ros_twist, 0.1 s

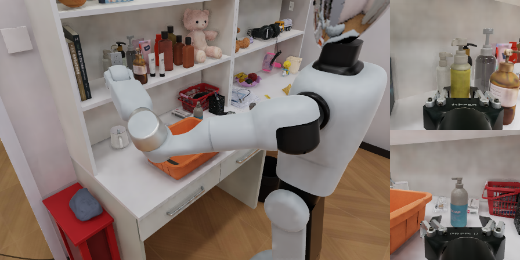R 603 -342 85, 95 25 -18, 25 -97 0, 84. L 859 74 424, 81 -56 -19, -57 -82 0, 41. Camera -159 778 835, 54 -66 -53, -78 -63 0

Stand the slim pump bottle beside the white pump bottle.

right_twist: {linear: {x: 0.000, y: 0.000, z: 0.000}, angular: {x: 0.00, y: 0.00, z: 0.00}}
right_gripper: {position: 0.084}
left_twist: {linear: {x: 0.033, y: -0.026, z: -0.019}, angular: {x: 0.00, y: 0.00, z: 0.00}}
left_gripper: {position: 0.018}
